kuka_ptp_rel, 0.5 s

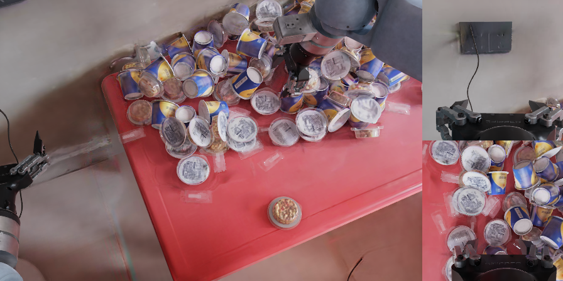R joints -129 -30 95 89 25 -28 -61, 555 -316 146, 23 13 -96, 97 -11 22, 71. L joints 57 -43 -19 -131 -57 33 -35, 549 224 243, 96 -11 -24, -12 -99 -3, 104. Camera 102 -2 887, 44 -15 -89, -33 -94 0

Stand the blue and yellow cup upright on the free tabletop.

R: PTP_REL {A1 -0.60, A2 -21.48, A3 -7.30, A4 -6.35, A5 -12.62, A6 -7.06, A7 -0.98}
R: GRIP(69.8)
